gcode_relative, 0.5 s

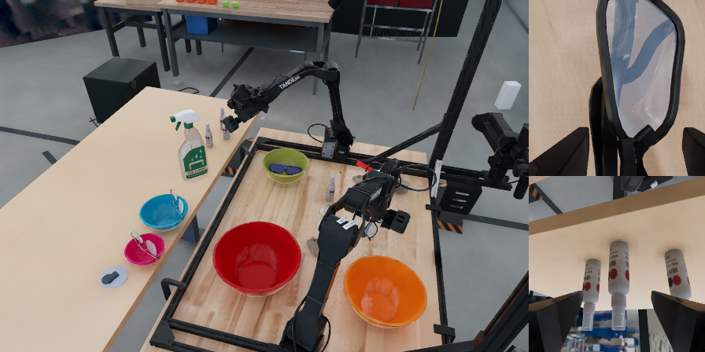R 466 -401 135, 67 -24 -71, 33 94 -1, 73. L -148 8 118, -11 -35 -93, -95 31 0, 39. Camera -33 887 981, 21 -74 -64, -96 -27 0

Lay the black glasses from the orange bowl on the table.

T1 G91 G1 X0.0 Y0.0 Z0.0 A0.0 B0.0 C0.0 S73.9
T2 G91 G1 X71.2 Y-83.7 Z-59.0 A-0.2 B-0.1 C14.9 S32.6
